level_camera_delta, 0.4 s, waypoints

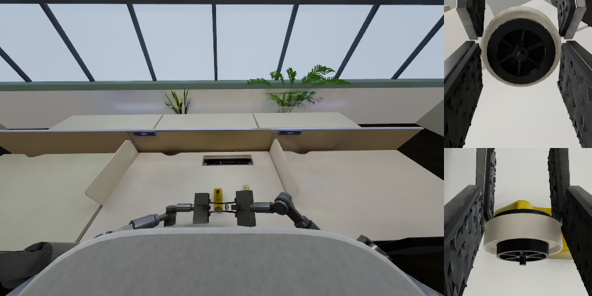R 27 754 302, -71 65 27, -1 -38 92, 36. L 5 779 313, 100 0 1, 1 39 -92, 34. Base. Camera 928, 0 68 74, 100 0 0

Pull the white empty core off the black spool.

R500500500500500500464 L504499499500500500499 B500500500
